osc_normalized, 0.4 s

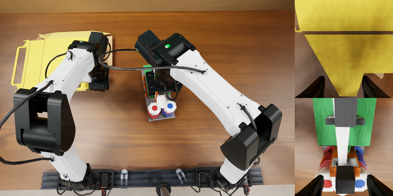R 291 -26 170, 1 -1 -100, 13 -99 1, 51. L 353 199 67, -1 4 -100, 100 3 -1, 43. Camera 61 29 791, 31 -1 -95, -2 -100 0

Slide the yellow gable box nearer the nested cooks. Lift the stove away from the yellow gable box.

[-0.006, -0.003, -0.034, 0.000, 0.000, 0.000, -0.04, 0.000, 0.000, 0.000, 0.000, 0.000, 0.000, 0.11]
